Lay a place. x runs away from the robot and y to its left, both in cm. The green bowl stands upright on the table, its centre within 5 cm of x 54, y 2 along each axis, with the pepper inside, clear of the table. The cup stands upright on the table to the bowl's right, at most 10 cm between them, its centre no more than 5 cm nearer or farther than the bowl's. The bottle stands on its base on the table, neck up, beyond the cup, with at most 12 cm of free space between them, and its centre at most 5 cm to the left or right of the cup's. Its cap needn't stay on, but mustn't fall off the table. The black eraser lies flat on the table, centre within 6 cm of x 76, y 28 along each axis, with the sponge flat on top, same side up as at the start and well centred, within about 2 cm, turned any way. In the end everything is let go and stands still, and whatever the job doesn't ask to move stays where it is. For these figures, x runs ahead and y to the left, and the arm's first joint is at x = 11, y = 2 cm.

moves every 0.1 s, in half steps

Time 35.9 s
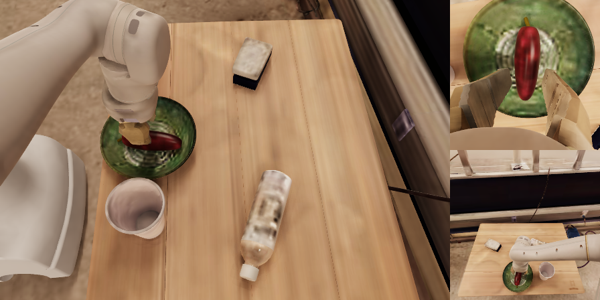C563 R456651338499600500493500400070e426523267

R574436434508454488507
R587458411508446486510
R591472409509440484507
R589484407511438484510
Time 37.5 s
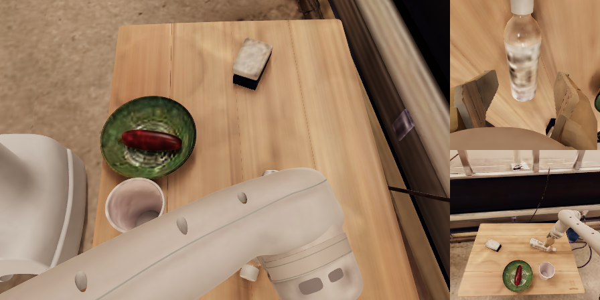C563 R512644289511594532595500468103e426545249

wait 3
R502518506
R504536512
R507568524
R509588530
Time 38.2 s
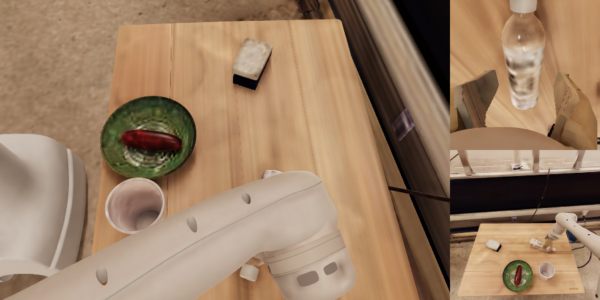C563 R513653292511594532595500468103e429550249

R505578528
R501556520
R502532510
R500520506
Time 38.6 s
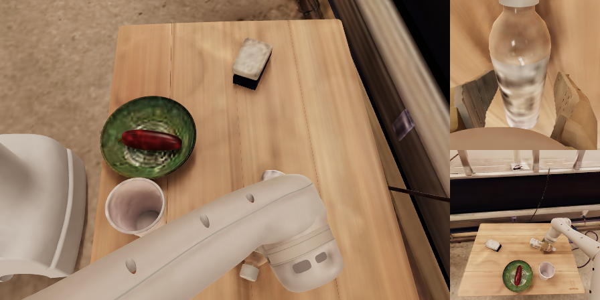C563 R514662295510594532595501468103e433555251

R502508502498502498460
R502504502500502498460
R500500500500500500460
R502498500500500500460
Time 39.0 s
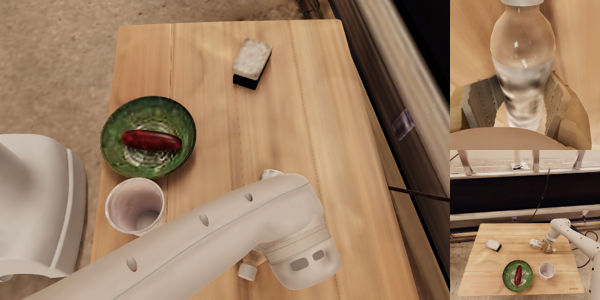C563 R514664296511594532594500467066e433556251

R500498500500500500460
R500498500500500500460
R500500500500500500460
R500480500
